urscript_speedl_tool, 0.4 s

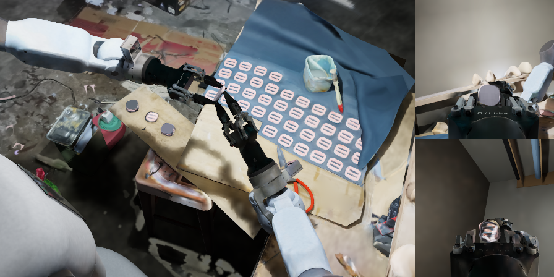R 31 669 559, -49 -46 74, -33 88 33, 58. L 24 663 567, 88 -7 -47, -45 16 -88, 44. Camera 963, 0 83 56, 100 0 0

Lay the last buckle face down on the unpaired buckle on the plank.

speedl(in_tool([-0.001, 0.001, -0.103, 0.00, 0.00, 0.00]), a=5) # right
rq_move(112) # right
speedl(in_tool([-0.025, -0.003, -0.101, 0.02, -0.19, -0.04]), a=5) # left
rq_move(189) # left
